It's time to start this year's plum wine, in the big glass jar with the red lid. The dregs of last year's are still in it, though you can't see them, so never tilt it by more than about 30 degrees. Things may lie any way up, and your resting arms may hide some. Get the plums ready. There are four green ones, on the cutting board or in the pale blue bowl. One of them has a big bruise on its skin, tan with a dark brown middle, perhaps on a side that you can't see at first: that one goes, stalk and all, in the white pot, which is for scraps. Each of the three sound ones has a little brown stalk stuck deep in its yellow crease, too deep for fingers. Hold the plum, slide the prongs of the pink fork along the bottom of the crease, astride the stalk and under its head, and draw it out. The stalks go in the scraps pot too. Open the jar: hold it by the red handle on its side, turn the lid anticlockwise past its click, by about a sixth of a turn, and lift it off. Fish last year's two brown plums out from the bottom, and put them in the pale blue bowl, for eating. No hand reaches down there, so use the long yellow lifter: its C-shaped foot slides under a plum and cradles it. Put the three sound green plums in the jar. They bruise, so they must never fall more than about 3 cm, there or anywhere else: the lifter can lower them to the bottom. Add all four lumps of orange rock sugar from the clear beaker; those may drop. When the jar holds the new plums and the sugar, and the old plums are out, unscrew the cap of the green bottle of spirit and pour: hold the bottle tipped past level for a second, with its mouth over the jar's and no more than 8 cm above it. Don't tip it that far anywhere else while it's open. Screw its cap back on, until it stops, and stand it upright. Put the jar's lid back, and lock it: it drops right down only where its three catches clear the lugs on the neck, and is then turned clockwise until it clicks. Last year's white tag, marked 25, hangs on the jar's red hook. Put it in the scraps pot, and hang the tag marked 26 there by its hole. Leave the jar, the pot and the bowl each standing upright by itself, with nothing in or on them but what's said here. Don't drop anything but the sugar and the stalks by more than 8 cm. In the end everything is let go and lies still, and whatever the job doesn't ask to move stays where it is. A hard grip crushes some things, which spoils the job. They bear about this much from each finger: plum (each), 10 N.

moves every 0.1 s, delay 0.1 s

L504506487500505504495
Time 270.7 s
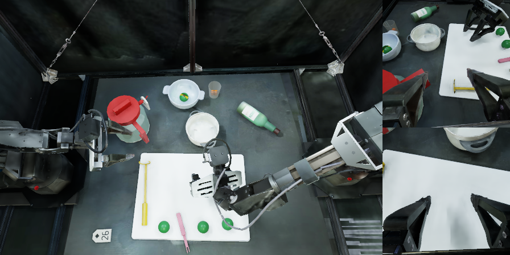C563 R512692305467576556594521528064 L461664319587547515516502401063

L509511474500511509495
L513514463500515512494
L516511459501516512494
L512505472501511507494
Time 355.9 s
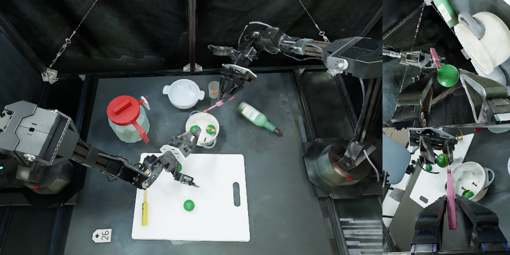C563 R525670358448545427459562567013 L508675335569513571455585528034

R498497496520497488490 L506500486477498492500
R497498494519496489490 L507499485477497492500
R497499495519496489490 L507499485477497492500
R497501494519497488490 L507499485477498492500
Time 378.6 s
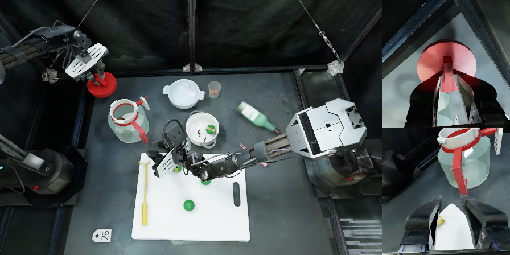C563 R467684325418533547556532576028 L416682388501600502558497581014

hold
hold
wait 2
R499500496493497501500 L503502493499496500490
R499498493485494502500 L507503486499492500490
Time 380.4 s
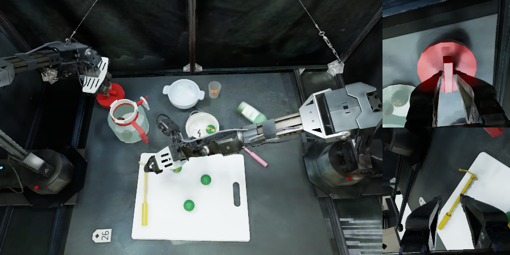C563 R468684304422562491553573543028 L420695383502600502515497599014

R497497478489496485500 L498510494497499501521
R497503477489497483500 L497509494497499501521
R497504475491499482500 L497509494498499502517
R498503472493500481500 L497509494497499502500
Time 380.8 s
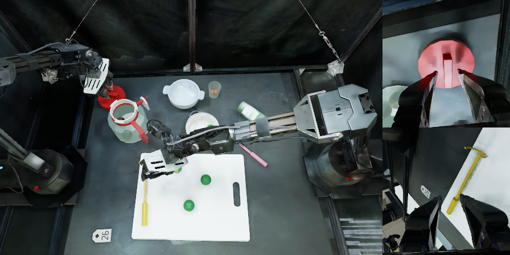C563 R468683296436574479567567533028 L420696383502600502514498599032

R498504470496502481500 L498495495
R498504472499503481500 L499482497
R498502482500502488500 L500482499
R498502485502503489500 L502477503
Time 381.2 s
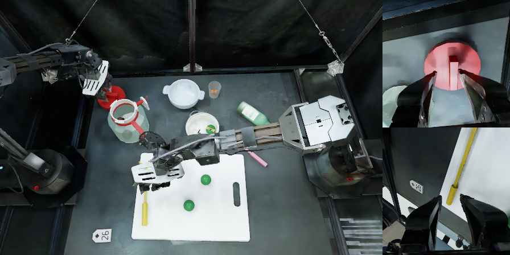C563 R469685287455586477582550526028 L419695381500600498514502599034

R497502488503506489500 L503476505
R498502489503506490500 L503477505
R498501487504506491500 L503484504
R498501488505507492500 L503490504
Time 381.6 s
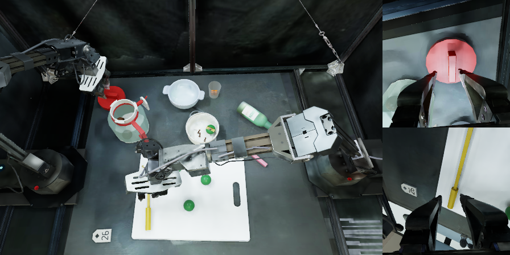C563 R469687283466592482590537520028 L419690380499600498514502599034

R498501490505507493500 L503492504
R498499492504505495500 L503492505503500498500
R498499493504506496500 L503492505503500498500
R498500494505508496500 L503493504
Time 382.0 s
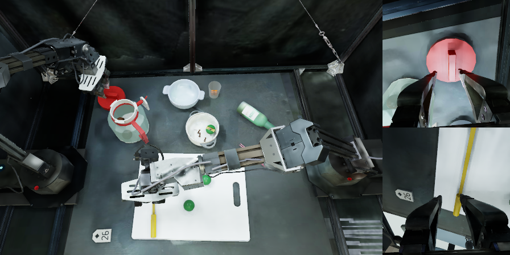C563 R469688279473596490595528514028 L419689381500600498514502599034

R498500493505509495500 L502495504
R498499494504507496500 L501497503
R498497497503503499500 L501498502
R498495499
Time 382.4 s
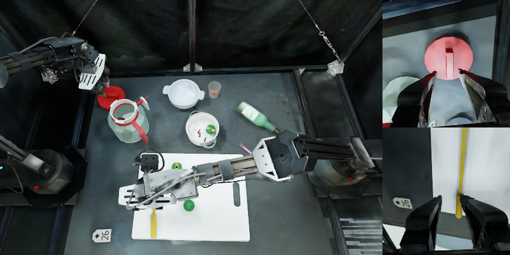C563 R469690278479598498598521505028 L420688381501600500513500599034

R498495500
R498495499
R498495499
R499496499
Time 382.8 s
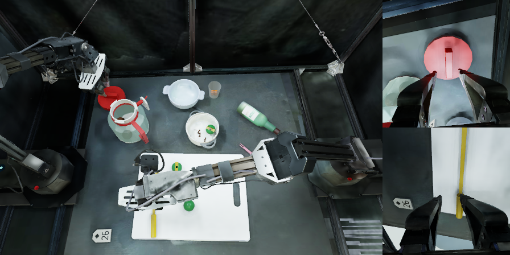C563 R469690278478598499597522505028 L420688382501600500513500599034

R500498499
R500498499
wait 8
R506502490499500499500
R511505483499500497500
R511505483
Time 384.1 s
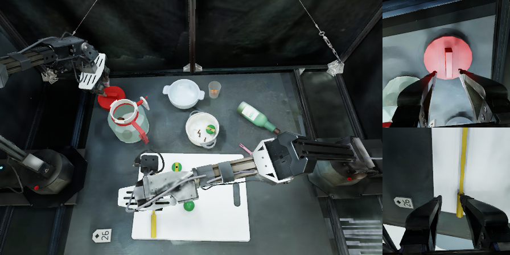C563 R469690276478598499597522505028 L420688382501600500513500599034

R512506485500499497500
R511505488
R510505490500500497500
R508505492
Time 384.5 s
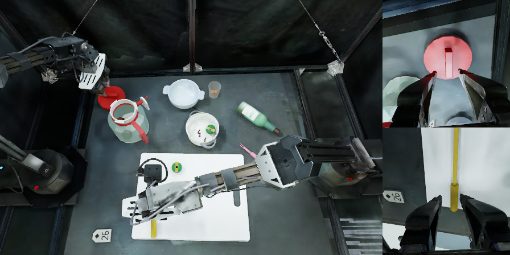C563 R473691271481598499598520506028 L420688382501600500513500599034

R506508496
R504510498
R503512500
R503513500
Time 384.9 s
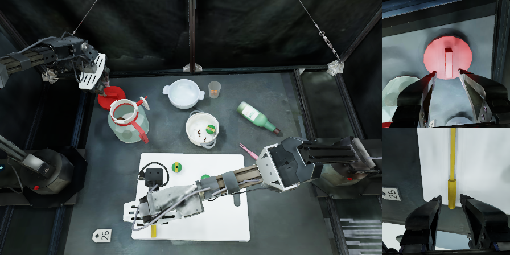C563 R474692269481598498598519506028 L420688382501600500513500599034

R503514500
R504513500
R504513501501501497500
R505512501501501497500
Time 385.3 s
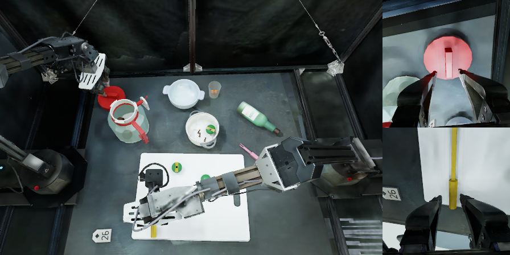C563 R473693268480598498598520506028 L420688382501600500513500599034

R504512502501500497500
R504511501
R504511501
R503509501
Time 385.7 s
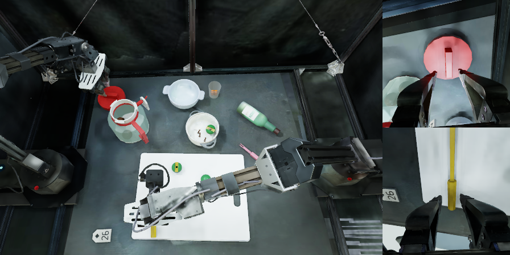C563 R474694268481598499598519506028 L420688382501600500513500599034

R502507502
R502504501
R501502501
hold
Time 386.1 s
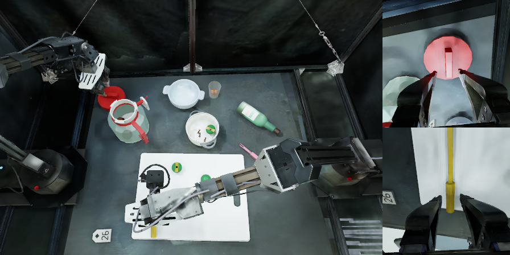C563 R474696268482598499598518506028 L420688382501600500513500599034

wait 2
R499505501 L507488496499498500500
R498510502 L515475491498496499500
R499510502 L515477491498497499500
R498508502 L517476489498498499500
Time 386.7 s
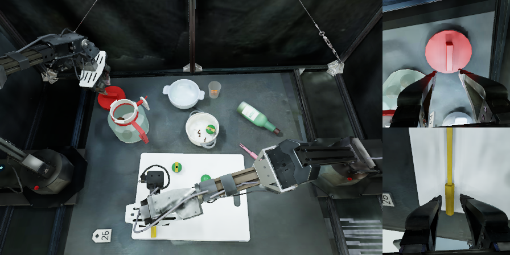C563 R474698268483599499598517506028 L423683380502600499511501599034

R498509503 L519473488498497499500
R497510504 L522469486498496498500
R498507503 L524469485498497498500
R498503503 L525468485498497498500
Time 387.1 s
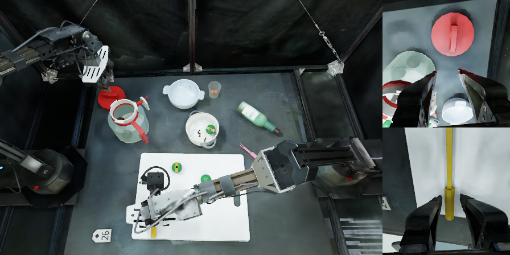C563 R474701268483599499598517506028 L430673377504600498507502600034

R498500503 L525469485498497499500
R498500503 L525469484498497499500
R499501503 L526469484498497498500
R499501503 L525470484498497499500
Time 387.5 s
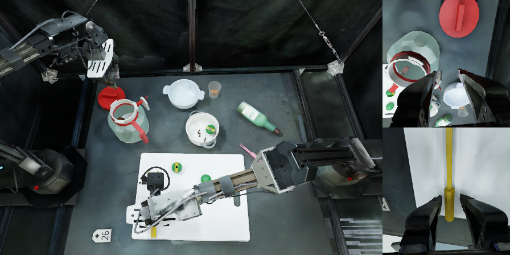C563 R474701268483599499598517506028 L439662372506600496503504600034

R499500502499500500472 L526470484498497499500
R499500502499500500472 L526470483498497499500
R499500503500501500485 L527472484498497499500
R499499503500501500485 L527474484497497499500
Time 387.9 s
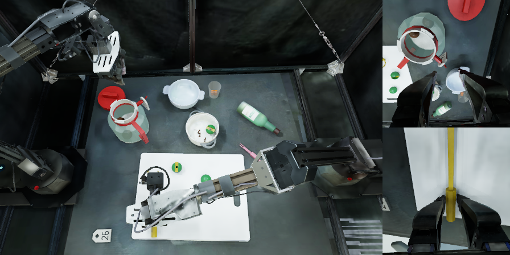C563 R474701268483599499598517506017 L448651367508600495498505600034

R499499502500501500485 L528476483496497499500
L528477483496497499500
L529478482496496499500
L530479483497496499500
